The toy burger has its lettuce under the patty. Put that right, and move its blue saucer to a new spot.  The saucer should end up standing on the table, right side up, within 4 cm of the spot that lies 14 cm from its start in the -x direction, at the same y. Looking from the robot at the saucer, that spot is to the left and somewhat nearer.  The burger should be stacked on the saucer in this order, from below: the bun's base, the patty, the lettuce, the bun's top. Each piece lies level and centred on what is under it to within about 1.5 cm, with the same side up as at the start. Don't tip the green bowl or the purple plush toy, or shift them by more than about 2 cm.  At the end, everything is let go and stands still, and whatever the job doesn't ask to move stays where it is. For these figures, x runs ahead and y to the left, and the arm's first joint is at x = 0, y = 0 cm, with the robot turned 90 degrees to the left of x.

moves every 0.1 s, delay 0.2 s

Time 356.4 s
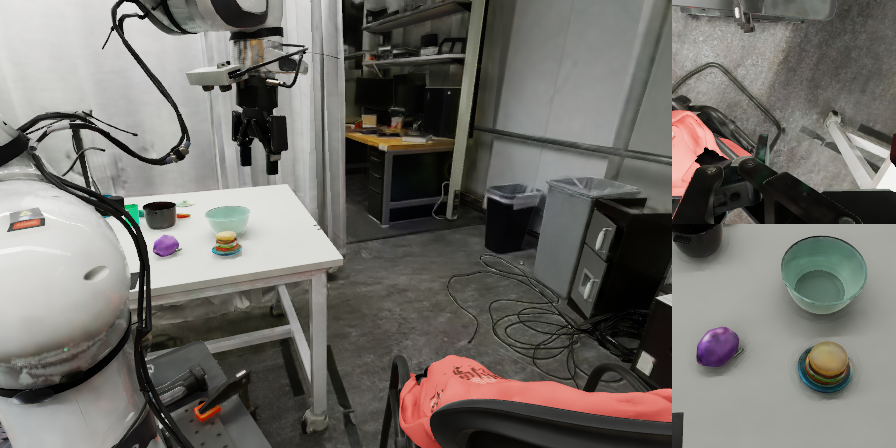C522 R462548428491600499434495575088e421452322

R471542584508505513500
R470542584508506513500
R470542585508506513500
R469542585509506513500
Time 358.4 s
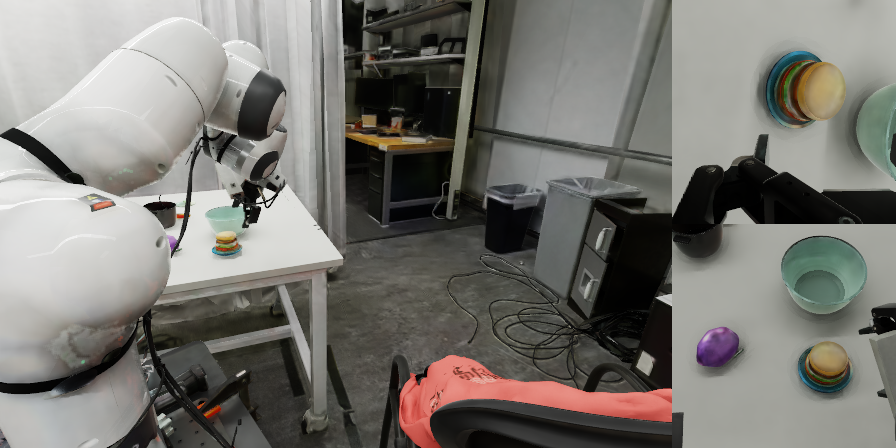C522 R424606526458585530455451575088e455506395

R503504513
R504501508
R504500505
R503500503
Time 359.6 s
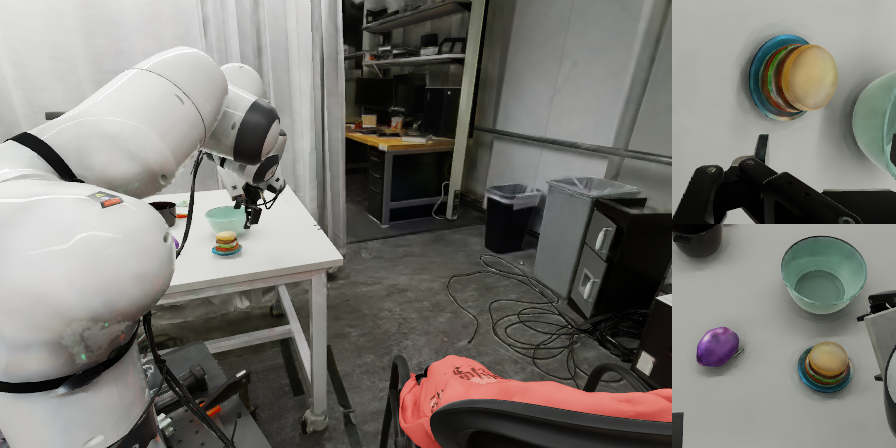C522 R425608530459586530455452575088e452513398

hold
R501501503500500499460
R501503508501500499460
R502509515503500498460
R503516521505500497460
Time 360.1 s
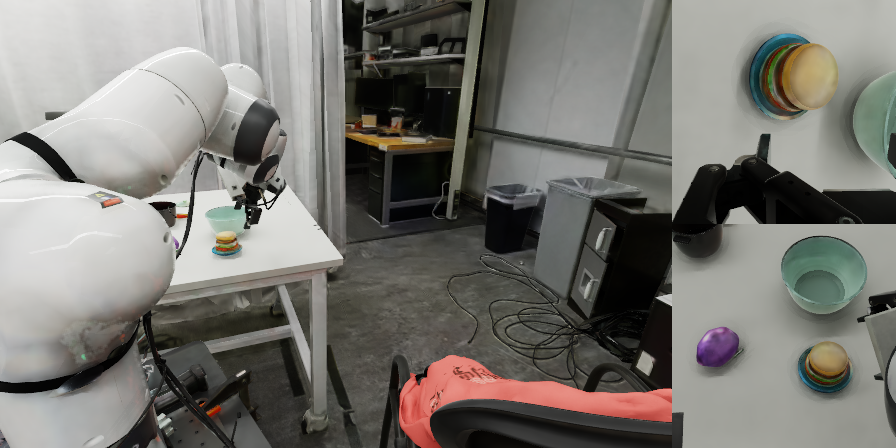C522 R425608531459586530454453575076e452514399

R503528523508500495460
R503536525511500494460
R502541523513501494460
R501541520513500495461
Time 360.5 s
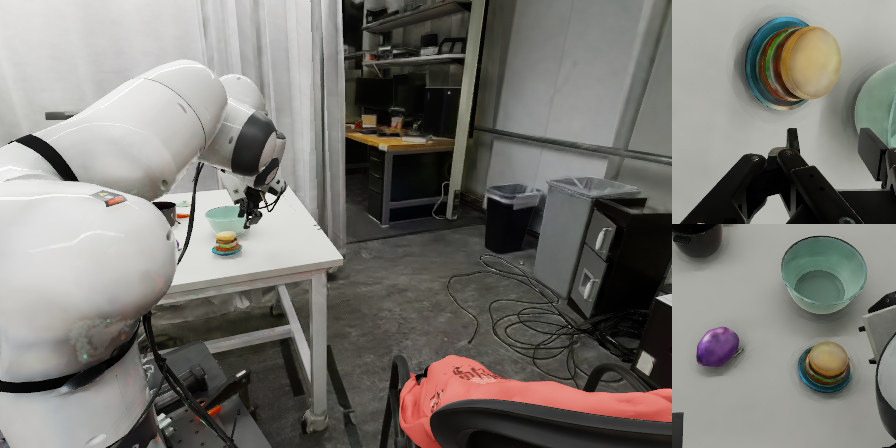C522 R426615535464587534452451573035e449522400

R501533516511500496470
R502526512508499497479
R503519510506499498488
R503515509505500498500
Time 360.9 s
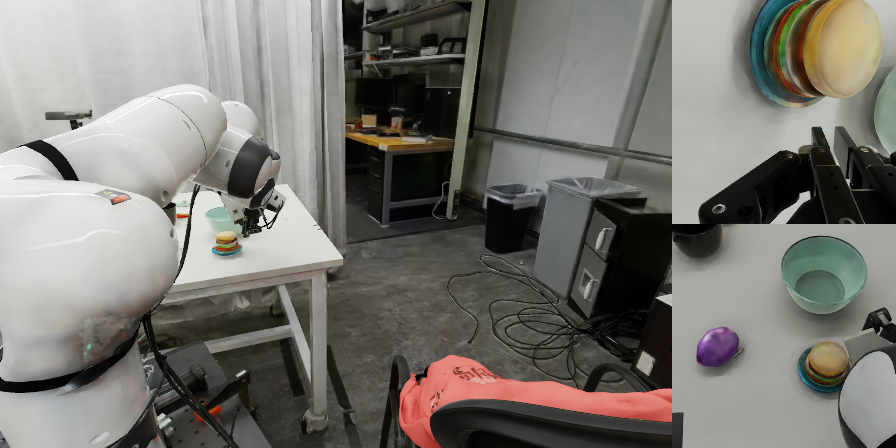C522 R426627538466586540451448570002e447530401

R503509509505500499500
R501509508505500499500
R501508507505499499500
R501509506504499499500
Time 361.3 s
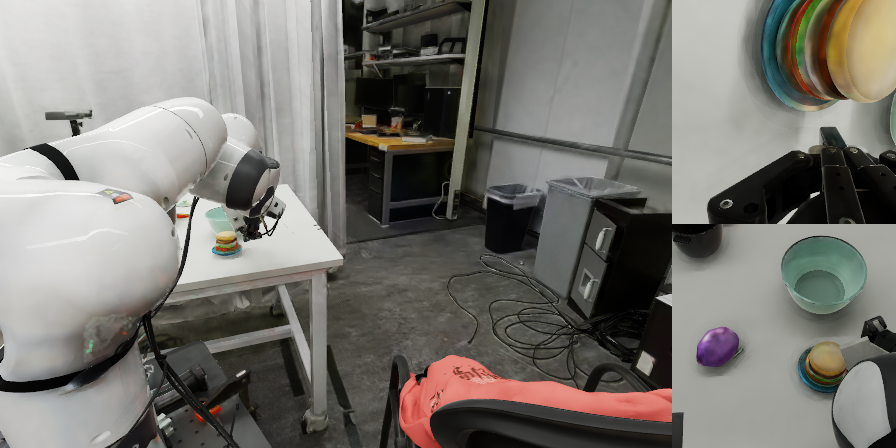C522 R426630538467585540451448570000e446534402

R501507505504500499500
R501507505504500499500
R500507504504500499500
R500505504504500499500
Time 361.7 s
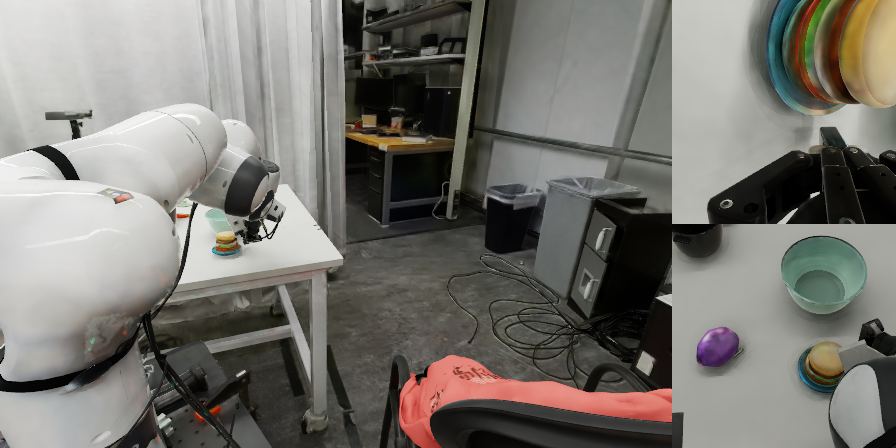C522 R425632538467585540451448570000e446536402

R501504504504500499500
R502503505504499499500
R502501505504499499500
R502500505504499499500
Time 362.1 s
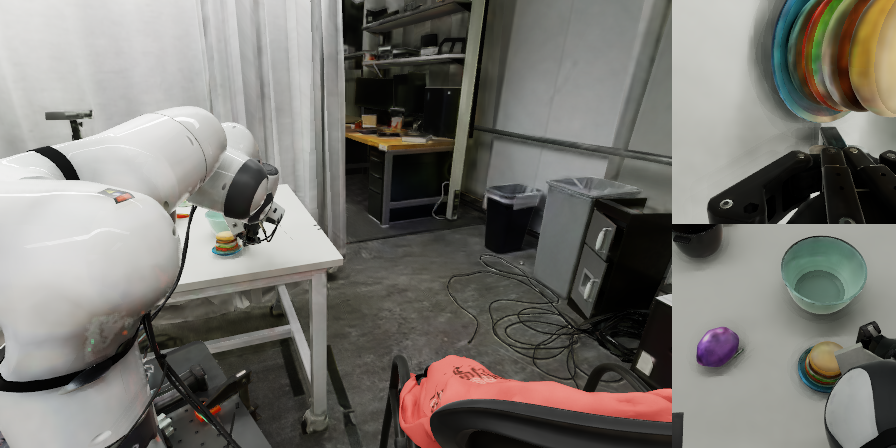C522 R425634538467585541451448570000e445537402

R502500505504500499500
R502500504504500499500
R501500503
hold
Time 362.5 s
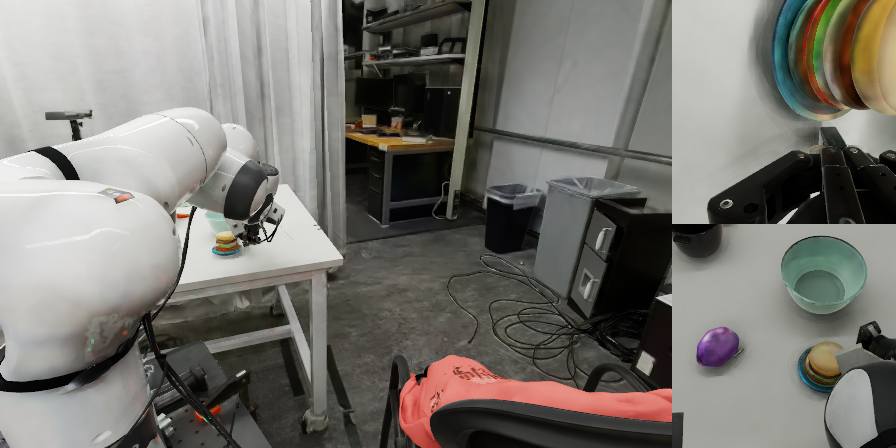C522 R425634539468585542450447568000e445538402

hold
hold
hold
hold
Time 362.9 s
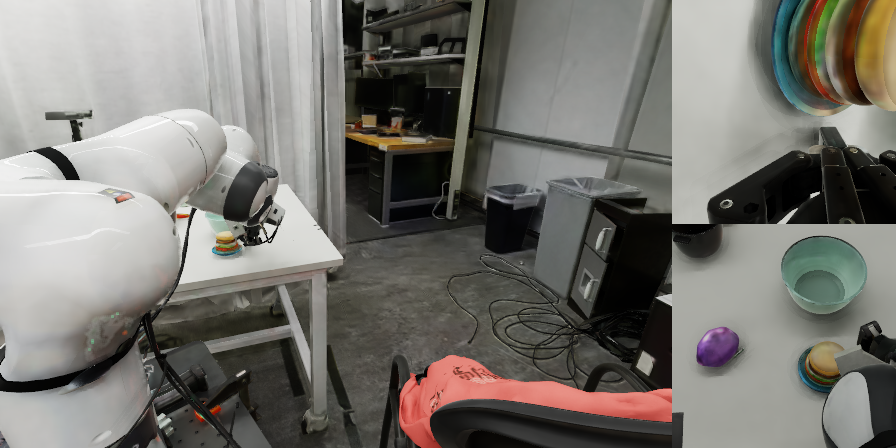C522 R425634540468584544450446567000e445538402

R497500497
R495500496
R493499495
R491498493
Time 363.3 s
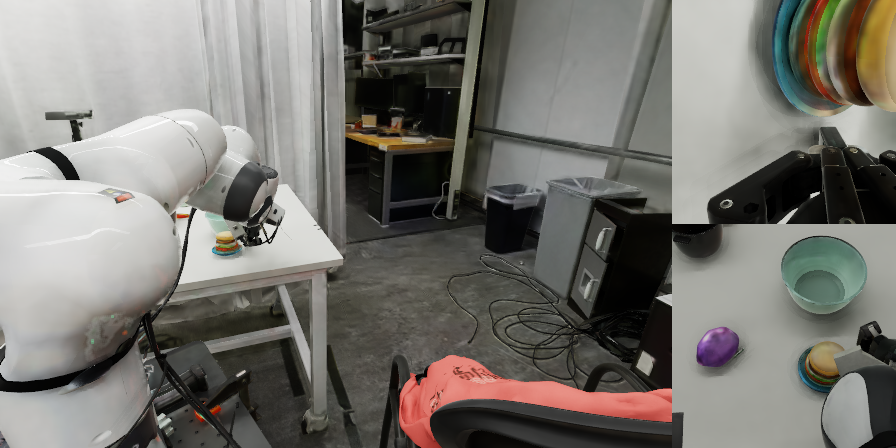C522 R425635539468584544450446567000e445538402

R490497492
R488497489
R485497485
R483497483497500501500
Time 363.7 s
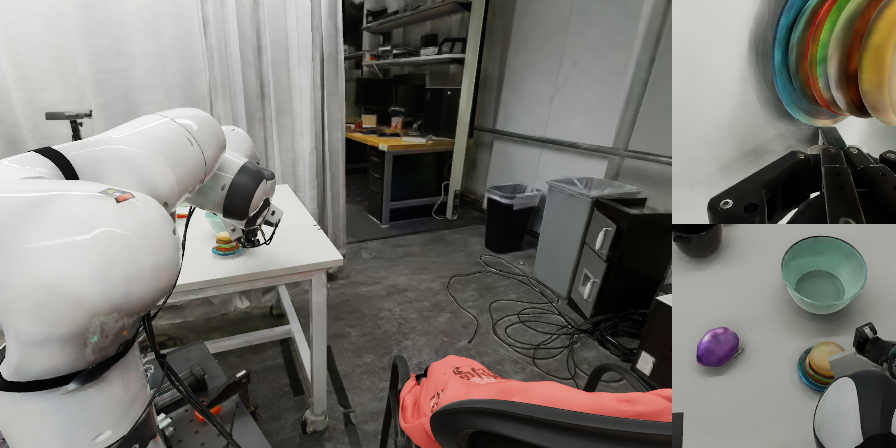C522 R423635539469583545449445566000e445537402

R479497478497500501500
R476497475497500502500
R472497471497501502500
R470497468496501502500
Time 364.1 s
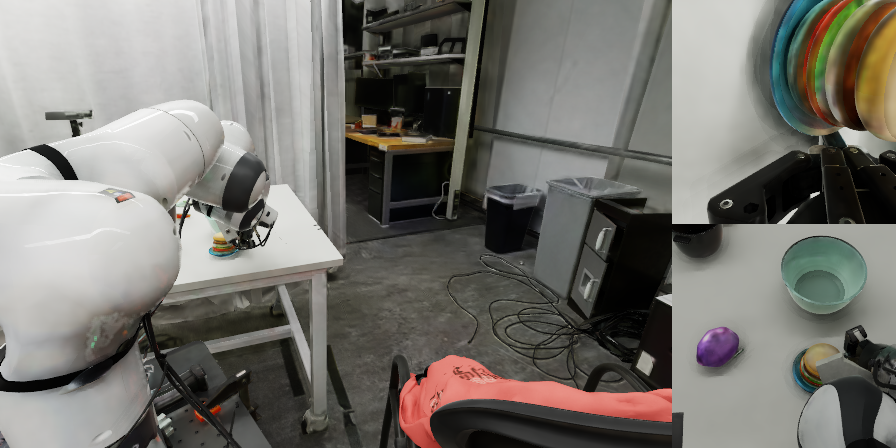C522 R419635536469583546448445565000e444533402

R469497466496501502500
R468497465496501501500
R469497464496501501500
R469497464496502501500
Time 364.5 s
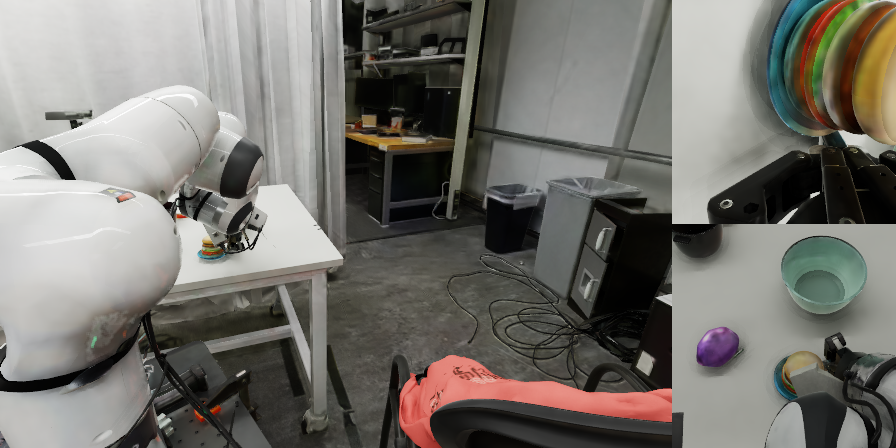C522 R410635531468583546448444565000e443527402

R472497466496502501500
R474497467496502501500
R479497470496502501500
R482497473496502500500
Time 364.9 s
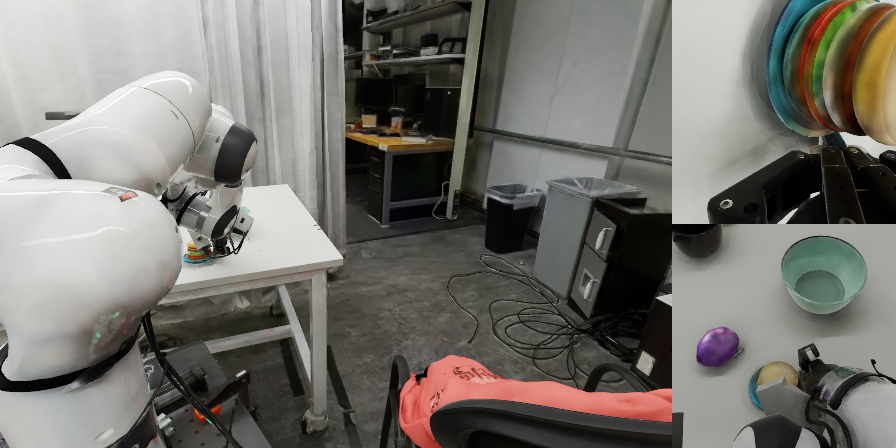C522 R400635523467583546449444565000e441521401

R487497477496502500500
R490497481496502500500
R494497485497502500500
R497497488497502500500
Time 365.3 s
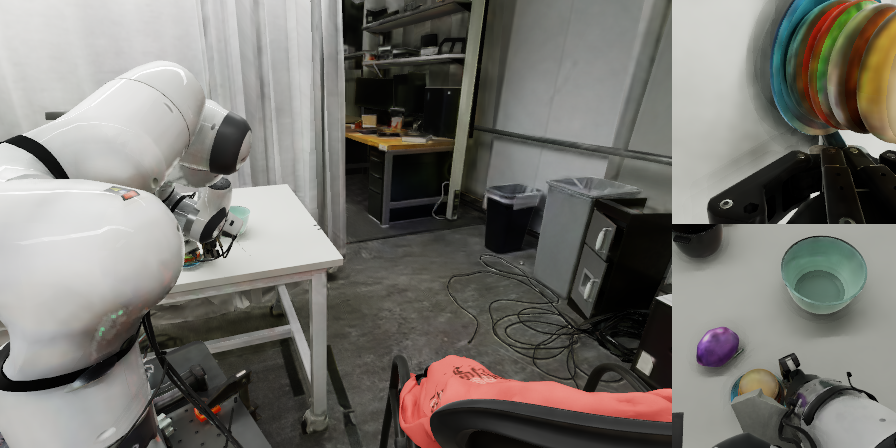C522 R395635519467583545449444565000e439518401

R501494492497502500500
R504490496497502500500
R506483498497500498500
R507477499497498496500
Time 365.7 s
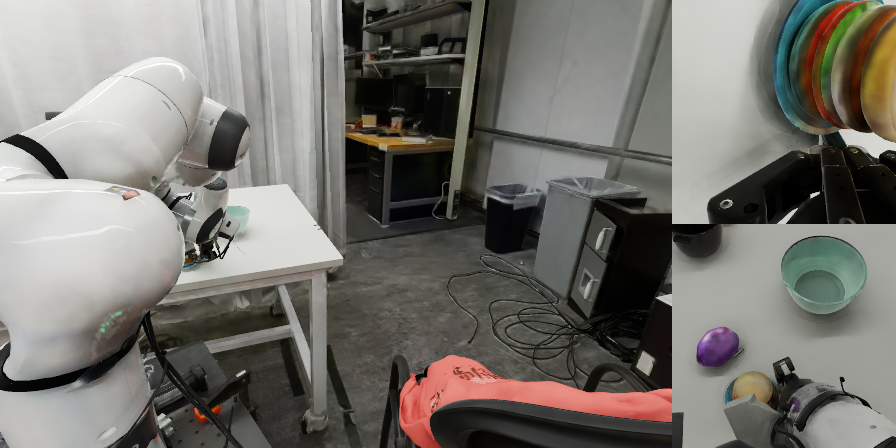C522 R394635518467583545449444565000e439516401

R505472497496491492540
R502469493495485488540
R499469491494481484540
R499470490495479482540
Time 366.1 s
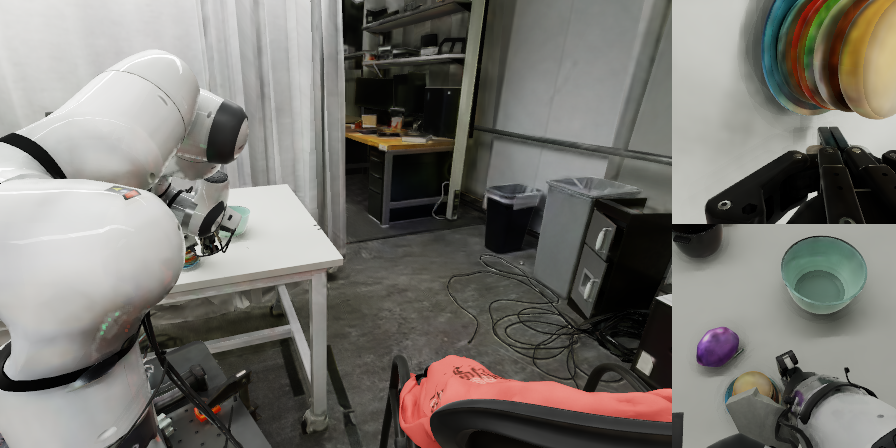C522 R395628519469585542440448561016e437511400

R497474489495479481540
R497477490495478481540
R496480489495478481540
R495481490496478481540
